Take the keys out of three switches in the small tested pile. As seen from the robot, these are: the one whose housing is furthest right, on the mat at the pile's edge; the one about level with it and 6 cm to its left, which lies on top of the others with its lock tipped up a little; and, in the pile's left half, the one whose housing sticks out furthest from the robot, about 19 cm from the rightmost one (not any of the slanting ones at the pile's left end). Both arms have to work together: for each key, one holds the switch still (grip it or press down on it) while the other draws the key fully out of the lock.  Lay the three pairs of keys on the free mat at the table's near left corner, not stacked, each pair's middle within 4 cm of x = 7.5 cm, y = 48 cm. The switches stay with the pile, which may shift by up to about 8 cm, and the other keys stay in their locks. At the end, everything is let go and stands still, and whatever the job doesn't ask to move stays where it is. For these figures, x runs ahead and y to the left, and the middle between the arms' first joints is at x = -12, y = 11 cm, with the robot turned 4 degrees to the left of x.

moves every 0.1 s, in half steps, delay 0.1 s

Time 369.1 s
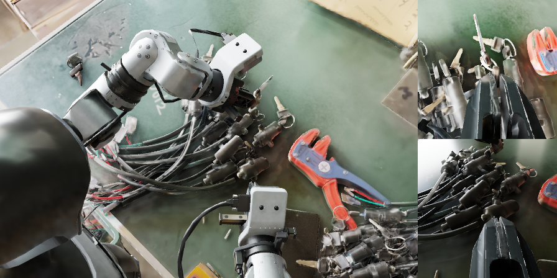C563 R514671317496536593600509501000e508658229 L515668355564573522554477419004e451653337

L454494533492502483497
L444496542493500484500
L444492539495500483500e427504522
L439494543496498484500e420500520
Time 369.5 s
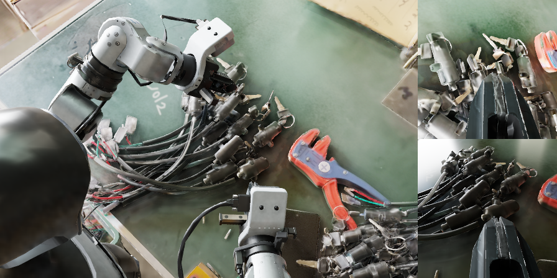C563 R514671317496536593600509501000e508658229 L507667360571568518550468420000e444654340

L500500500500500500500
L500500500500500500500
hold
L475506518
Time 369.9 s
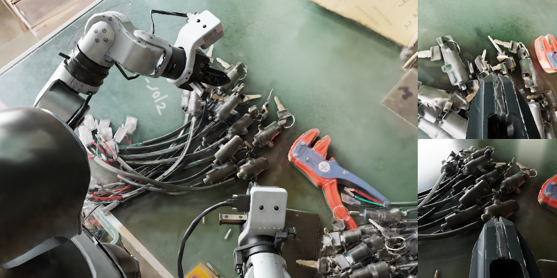C563 R514671317496536593600509501000e508658229 L504666363573566519550467420000e439654342

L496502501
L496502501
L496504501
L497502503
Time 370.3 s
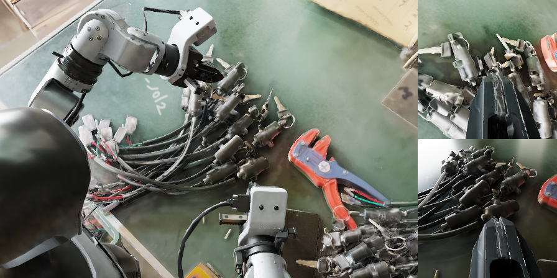C563 R514671317496536593600509501000e508658229 L502667364573565519550467420000e437654342

hold
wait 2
L510502496504498504515
L522502491507494510515
L543506479515492519521
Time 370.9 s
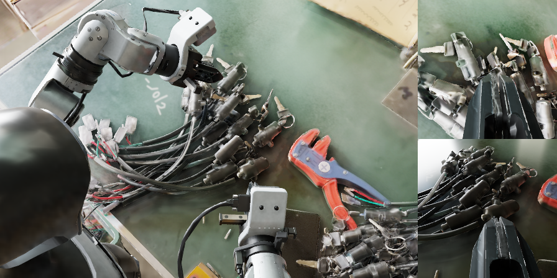C563 R514671317496536593600509501000e508658229 L502667365572567521553469421008e438654342

L556508469518490525511
L560516468522488529515
L553520472519488529510
L542522483519488526506
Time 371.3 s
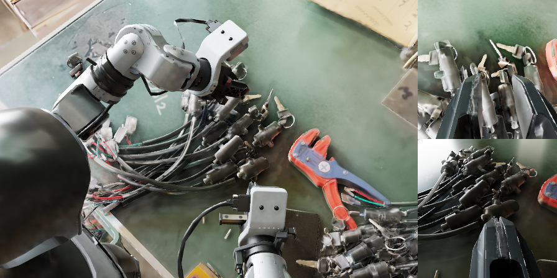C563 R514671317496536593600509501000e508658229 L512668360562572532559484421029e448652339

L530520491518490522511
L526518492515492519510
L523514492514492515506
L519512493512494513500
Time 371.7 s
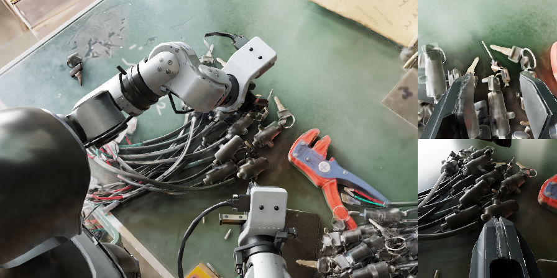C563 R514671317496536593600509501000e508658229 L517670357552576540564497423041e456650336

L516510493510496510500
L510504496507498507500
L511504495508498506500
L513506496508498506500
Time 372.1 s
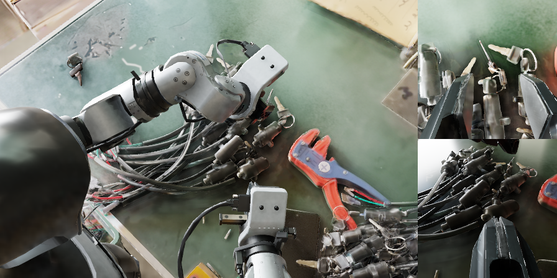C563 R514671317496536593600509501000e508658229 L520673357545577545567505426041e459648334

L516508493510498507500
L513504496508498506500
L509500497506500503500
L504496499
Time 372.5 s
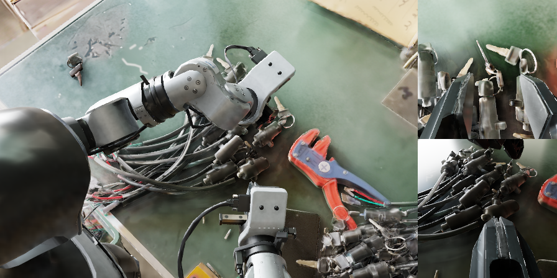C563 R514671317496536593600509501000e508658229 L521674356541577548568509427041e461647332

L506496497
L506496497
L506496497
L503496497
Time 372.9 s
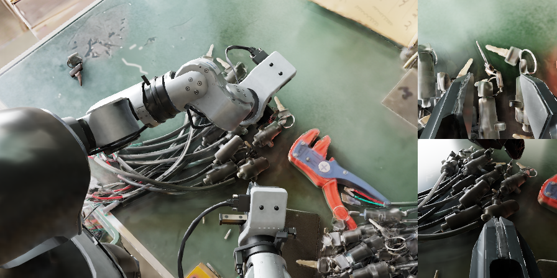C563 R514671317496536593600509501000e508658229 L521674356541577549568510427041e462647332

L501496499
hold
hold
hold
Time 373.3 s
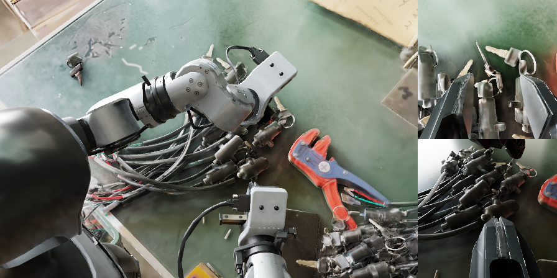C563 R514671317496536593600509501000e508658229 L522674356542576549567510427041e462647332

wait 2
L503508497499496501474
L506516497497494503474
L506526500494488505484
L503530503493486507500
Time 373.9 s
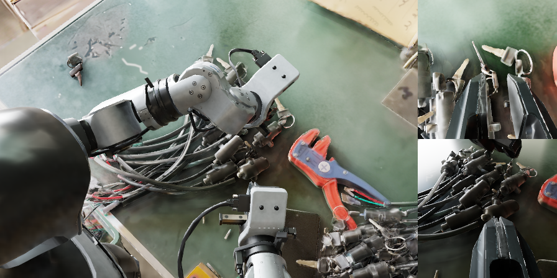C563 R514671317496536593600509501000e508658229 L523675355540577549568510428017e463647331

L500524503494488505500
L497522503496490504500
L494520503496492504500
L496520501496492504500
